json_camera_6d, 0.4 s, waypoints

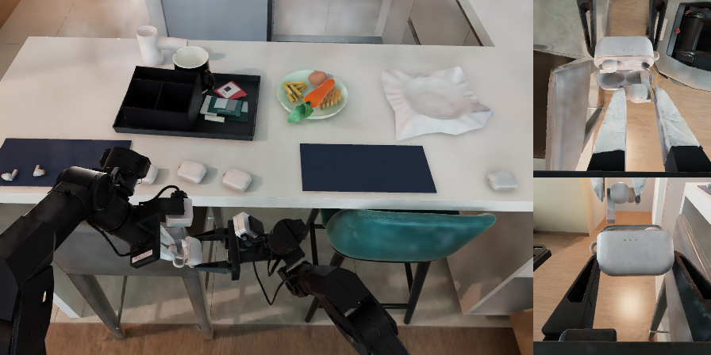R -138 151 805, -98 6 -19, -16 -78 60, 59. L -180 133 755, 43 49 76, 17 78 -60, 23. Camera 751, 2 -61 -79
{"right": {"position": [-0.138, 0.151, 0.805], "rotation": [0.118, -0.620, -0.775, -0.164, -0.782, 0.601], "gripper": 0.059}, "left": {"position": [-0.180, 0.133, 0.755], "rotation": [0.888, -0.389, -0.245, 0.174, 0.778, -0.604], "gripper": 0.023}}

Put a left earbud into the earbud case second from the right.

{"right": {"position": [-0.138, 0.148, 0.802], "rotation": [0.124, -0.614, -0.780, -0.161, -0.788, 0.594], "gripper": 0.019}, "left": {"position": [-0.180, 0.136, 0.756], "rotation": [0.889, -0.390, -0.240, 0.175, 0.774, -0.609], "gripper": 0.000}}
